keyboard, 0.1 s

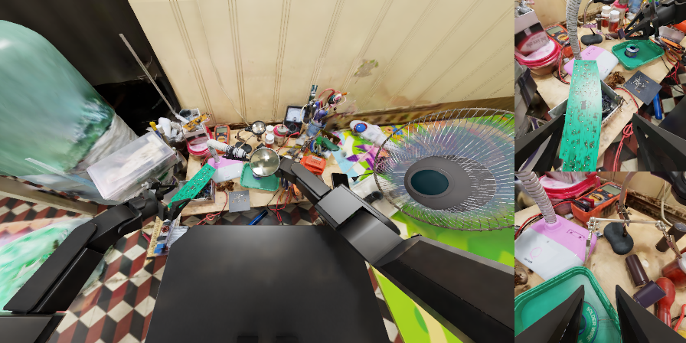R 0 575 388, -61 56 56, 66 -4 75, 37. L -286 497 192, 49 57 66, 80 0 -59, 85. Base. Camera 646, 0 87 50, 100 0 0

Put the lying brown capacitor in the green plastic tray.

R> x1 B 4 -3 0.0
